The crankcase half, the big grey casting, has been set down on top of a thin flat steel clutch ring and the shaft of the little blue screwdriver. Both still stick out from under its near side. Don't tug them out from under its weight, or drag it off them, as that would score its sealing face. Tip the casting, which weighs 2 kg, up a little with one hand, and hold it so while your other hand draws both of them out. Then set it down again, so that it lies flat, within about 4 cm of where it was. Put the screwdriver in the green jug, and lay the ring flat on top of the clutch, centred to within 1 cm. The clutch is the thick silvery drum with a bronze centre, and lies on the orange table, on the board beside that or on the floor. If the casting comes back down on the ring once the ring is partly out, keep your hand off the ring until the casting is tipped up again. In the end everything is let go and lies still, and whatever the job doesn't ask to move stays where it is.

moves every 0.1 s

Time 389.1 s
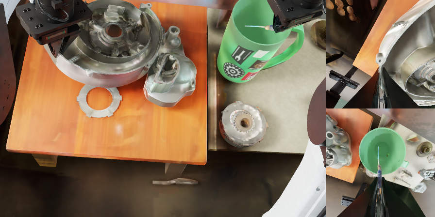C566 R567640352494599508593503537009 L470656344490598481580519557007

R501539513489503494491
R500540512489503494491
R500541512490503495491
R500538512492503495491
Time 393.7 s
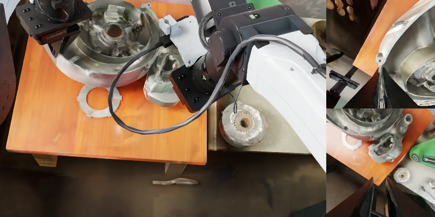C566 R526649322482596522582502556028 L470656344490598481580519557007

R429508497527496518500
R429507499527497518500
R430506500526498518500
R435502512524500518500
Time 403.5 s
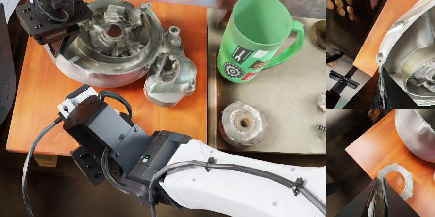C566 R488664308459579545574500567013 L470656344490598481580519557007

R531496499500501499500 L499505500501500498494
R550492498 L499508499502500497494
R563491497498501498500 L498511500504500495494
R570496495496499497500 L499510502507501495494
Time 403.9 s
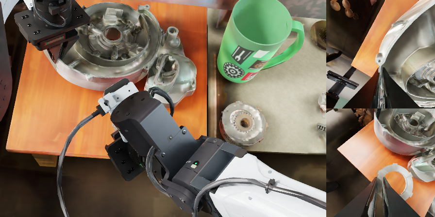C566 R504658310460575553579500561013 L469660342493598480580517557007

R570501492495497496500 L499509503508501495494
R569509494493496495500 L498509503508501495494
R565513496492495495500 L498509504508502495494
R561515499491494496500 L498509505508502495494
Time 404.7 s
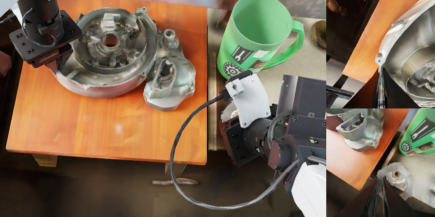C566 R550665316473582551588500547013 L469667341503599487581505559007

R512526518502488504500 L498505506505502496494
R505520522506489504500 L498504505504502497494
R503517520507491504500 L498503505504502498494
R499508514507493504500 L498501504503501498494
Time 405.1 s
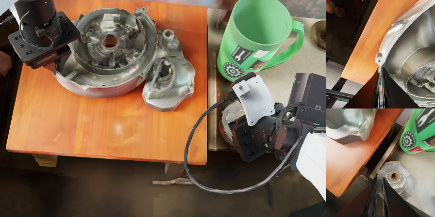C566 R554673320470582549586501552013 L468668341505599488581503558007

R496503508505494504500 L498501504503501499494
R494500503503495504500 L498500504503501499494
R493501500501495505500 L498500504503501499494
R493502498500496505500 L498500504503501499494
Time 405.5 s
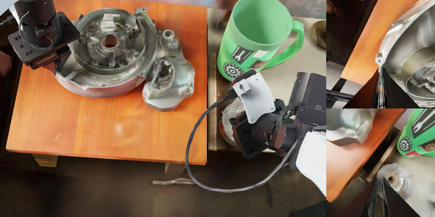C566 R555673322470580552585497553013 L468668341505599488581503558007

R493502497499496506500 L498500504503501499494
R493502497499497505500 L498500504503501499494
R495501497499498504500 L498500504
R496500498 L498500503
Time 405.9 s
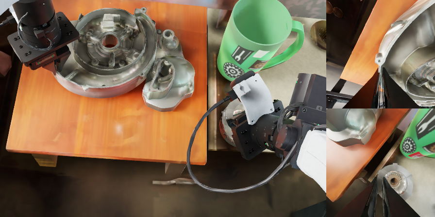C566 R553674322465579551583501556013 L468668342506599489582501558007

R498501498 L498500503
R499501498 L499500503
R500502498 L499500503
L499499503
L499500503
L499500503
L499500503
L499500503
L499500503
L499500503
R503506500 L499500503
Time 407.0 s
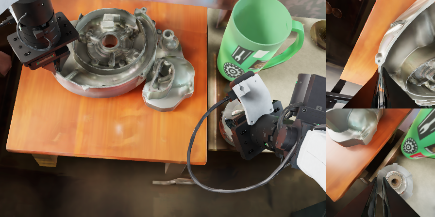C566 R553674322464579550583502556013 L468668342507599489582500557007

R505511500 L499500503
R509517502 L499500503
R510519506502499499500 L500500502
R508514510505498498500 L500500502
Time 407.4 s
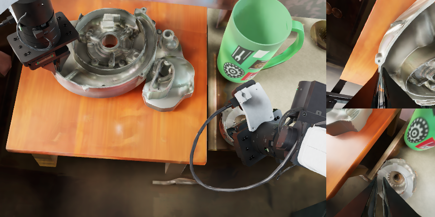C566 R555681319464582546584507554013 L468668342507599489582500557007

R505510512507497498500 L500499502
R502503512508497498500 L500500502
R502502512507498498500 L500500502
R501500509505498499500 L500500502
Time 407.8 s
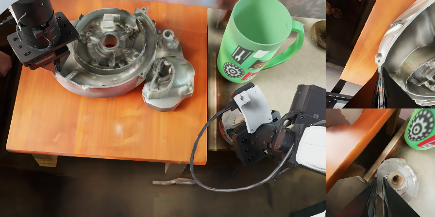C566 R556684321464580548583505555013 L468668342507599489582500557007

R501499507504498499500 L500499502
R500499505503499499500 L500500502
R500499505503499499500 L500500502
R501499505503499499500 L500500502
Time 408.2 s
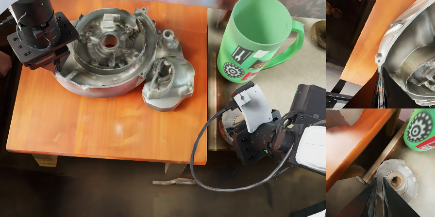C566 R556684321464580548583504555013 L468668342507599489582500557007

R501499505503499499500 L500500502
R500499504 L500500502
R500499502 L500500502
L500500502
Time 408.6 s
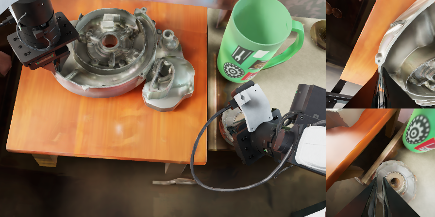C566 R556684322464579550583503556013 L468668342507599489582500557007

L500500502
hold
L500499502
hold
R500499501500500500514 L500500502501500501524
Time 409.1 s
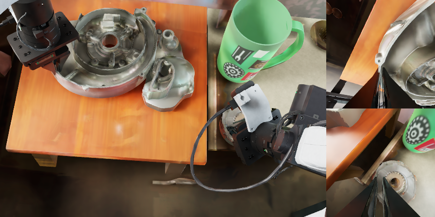C566 R556684322464579550583502556015 L468668342507599490582500557009

R500499501500500500514 L500500502501500501524
R500499500500500500509 L500500501500499500518
L504503497
L505506495496500498500
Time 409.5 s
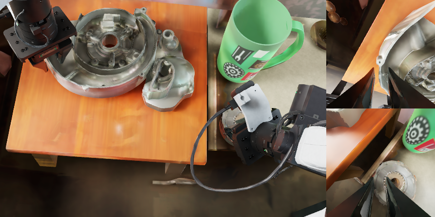C566 R556684322464579550583502556026 L467666344505600494582500557029

L505506494496500498500
R500493500 L505499494496500498500
R500487500 L505492494496500498500
R500477500 L504483494496500499500
R500470501 L504476492495500499500
R501452501496505499500 L503470486497504500500
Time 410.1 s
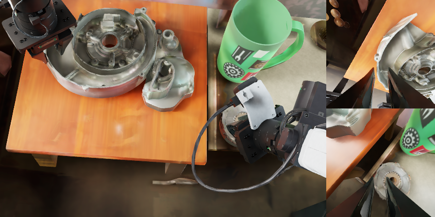C566 R556677322465578551583500556026 L467661346505600495582499557029

R501439499493510498500 L503466482499509501500
R502429495490515498500 L502461475504518502500
R502431488486518498500 L503456473509526504500
R503436482482521499500 L503456470512532506500
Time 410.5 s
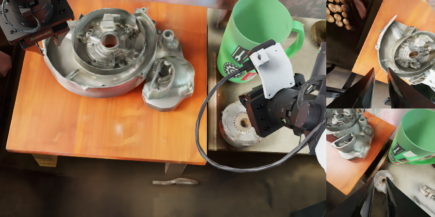C566 R556652327472578556587496549026 L468648342505600504589494545029

R504439478480522499500 L501461468512535508500
R505449478482521498500 L499466471512535509500
R507459479484519498500 L498469473512535509500
R507480480487515498500 L498476478510531509500
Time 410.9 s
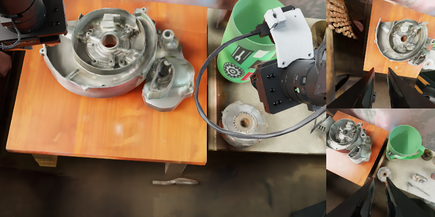C566 R556635325480584551593500536026 L468633335503598521599494514029

R507492483490511498500 L499482483508527508500
R506499487493508498500 L500494489504518506500
R506497492495506498500 L500504491500512505500
R506495495498504498500 L500509493497507504500
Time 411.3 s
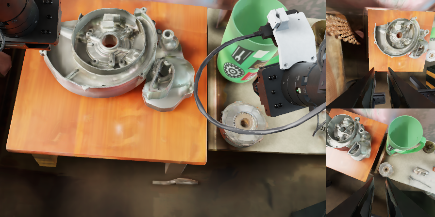C566 R556635322482587546595503532026 L468628332503596527600498498029

R506494497499504498500 L501509494497505503500
R505494499500503498500 L501508495498504503500
R503494500 L501508495498503503500
R502496500 L501507495498503502500
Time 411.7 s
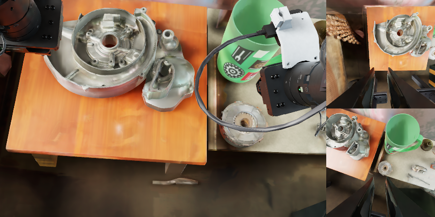C566 R557634321485588545596502529026 L468629331502597525600500495029

R501498500 L500503498
hold
R500498501
hold
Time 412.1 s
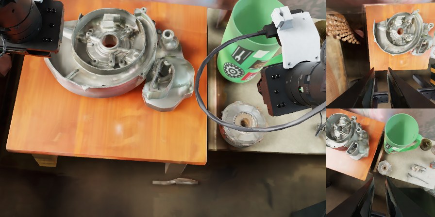C566 R558634321485588545596501529026 L468630331501597525600500494029

hold
hold
hold
hold
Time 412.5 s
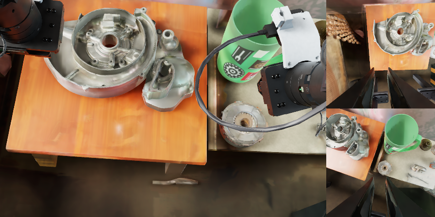C566 R558634321485588545596501529026 L468630331501597525600500494029

hold
hold
hold
hold
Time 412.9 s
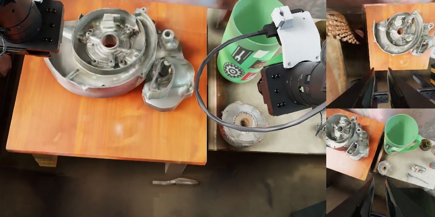C566 R558634321485588545596501529026 L468630331501597525600500494029

hold
hold
hold
hold
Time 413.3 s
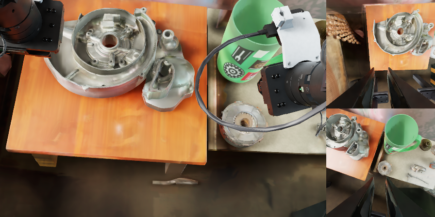C566 R558634321485588545596501529026 L468630331501597525600500494029

done
